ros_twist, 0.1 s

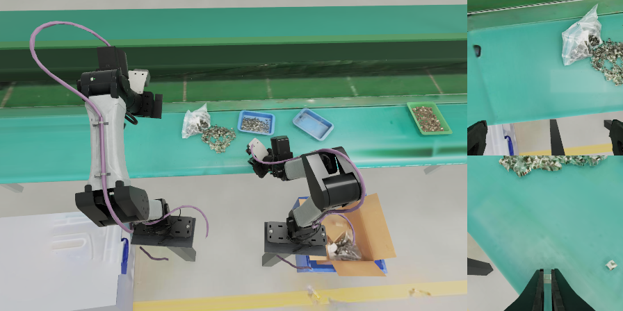R 272 -71 24, 42 58 -69, 79 -61 -3, 5. L 279 275 307, 48 1 -88, 0 -100 -2, 90. Camera -188 -9 894, 48 1 -87, 5 -100 2

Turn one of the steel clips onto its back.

right_twist: {linear: {x: -0.002, y: 0.004, z: -0.025}, angular: {x: 0.00, y: -0.02, z: -0.02}}
right_gripper: {position: 0.002}
left_twist: {linear: {x: 0.000, y: 0.000, z: 0.000}, angular: {x: 0.00, y: 0.00, z: 0.00}}
left_gripper: {position: 0.090}
